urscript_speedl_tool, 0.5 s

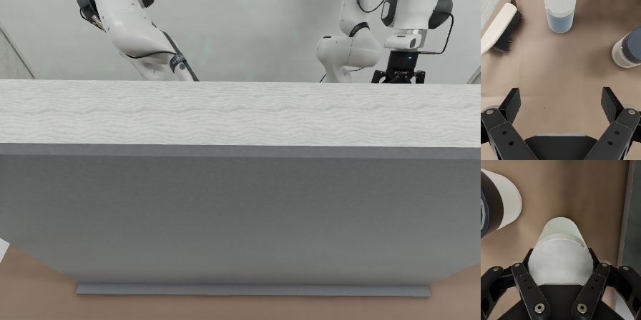R -148 795 480, 1 100 0, -11 0 -99, 77. L 483 606 680, 0 88 -47, -100 0 1, 88. Camera 879, 1 80 60, 100 -1 0

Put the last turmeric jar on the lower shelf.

speedl(in_tool([0.000, -0.001, -0.001, 0.00, -0.01, 0.00]), a=5) # right
rq_move(0) # right
speedl(in_tool([0.000, 0.000, 0.000, 0.00, 0.00, 0.00]), a=5) # left
rq_move(0) # left
